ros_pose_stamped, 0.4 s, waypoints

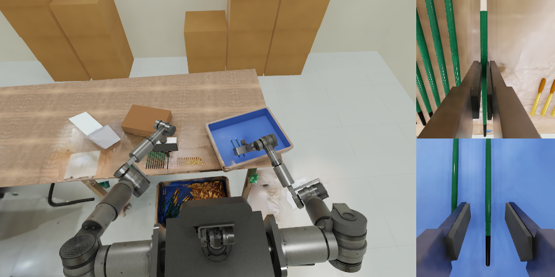R 640 -223 24, 48 12 -87, 25 -97 1, 31. L 648 240 19, -1 0 -100, -4 -100 0, 4. Camera -116 14 1256, 57 -2 -82, -8 -100 -3
right_pose: {position: {x: 0.6403, y: -0.2225, z: 0.0243}, orientation: {x: -0.959, y: -0.122, z: -0.253, w: 0.029}}
right_gripper: {position: 0.0307}
left_pose: {position: {x: 0.6478, y: 0.2401, z: 0.0192}, orientation: {x: -1.000, y: 0.019, z: 0.003, w: 0.000}}
left_gripper: {position: 0.0036}

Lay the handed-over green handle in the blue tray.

right_pose: {position: {x: 0.6283, y: -0.1843, z: 0.1093}, orientation: {x: -0.959, y: -0.112, z: -0.258, w: 0.041}}
right_gripper: {position: 0.0301}
left_pose: {position: {x: 0.6447, y: 0.1749, z: 0.0734}, orientation: {x: -0.996, y: -0.025, z: -0.012, w: -0.083}}
left_gripper: {position: 0.0000}
